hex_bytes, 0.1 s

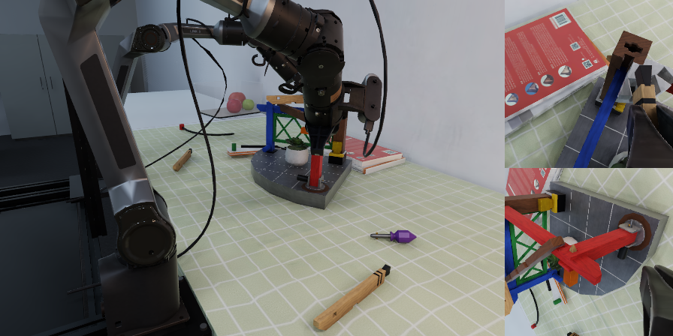R 131 156 599, 19 71 68, -20 71 -68, 0. L 166 122 892, 72 69 -5, -7 0 -100, 9. Camera 337, 0 34 94, 100 0 0

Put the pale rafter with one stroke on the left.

800800800800800800FFF81B8007E48018087FEFFF
